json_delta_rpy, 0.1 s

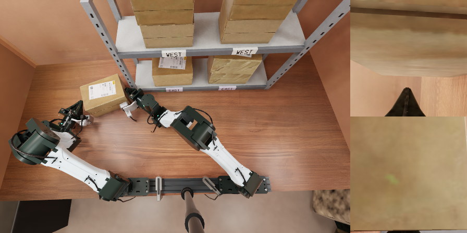R 448 268 71, 65 76 -2, 5 -1 100, 0. L 389 498 65, 94 -33 -4, -5 -2 -100, 0. Camera 50 10 786, 33 3 -94, -2 -100 -4

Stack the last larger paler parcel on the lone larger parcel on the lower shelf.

{"right": {"position": {"x": -4.6, "y": 6.1, "z": 0.3}, "rotation": {"roll": -0.1, "pitch": -0.1, "yaw": 0.4}}, "left": {"position": {"x": 1.4, "y": -8.6, "z": 0.7}, "rotation": {"roll": 0.1, "pitch": -0.2, "yaw": -0.9}}}
